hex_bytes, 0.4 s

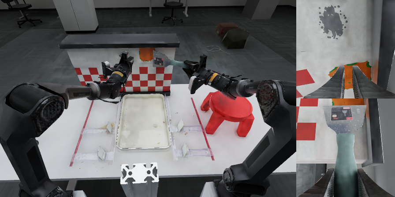R 174 354 579, -59 -1 80, -1 -100 -2, 27. L -85 347 621, 30 -4 95, 15 -99 -8, 9. Camera 637, 0 70 72, 100 1 0

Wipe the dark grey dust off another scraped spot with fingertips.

78D80279E800800800FFF7DC8098377EB7F580CE92
